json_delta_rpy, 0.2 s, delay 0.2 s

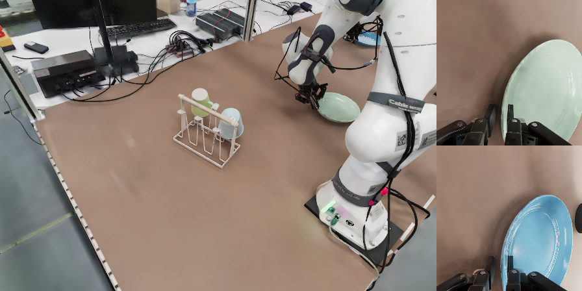R 605 -566 20, -16 -60 -78, -20 -76 62, 20. L 359 174 21, -39 -39 -83, -58 -59 56, 20. Camera -56 1150 762, 48 -47 -74, -63 -77 7

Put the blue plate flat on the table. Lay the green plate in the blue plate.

{"right": {"position": {"x": -0.4, "y": 0.1, "z": 0.2}, "rotation": {"roll": 0.2, "pitch": 0.1, "yaw": 0.0}, "grip": 0.00}, "left": {"position": {"x": 0.4, "y": -0.5, "z": 0.0}, "rotation": {"roll": -0.1, "pitch": 0.0, "yaw": -0.1}, "grip": 0.00}}
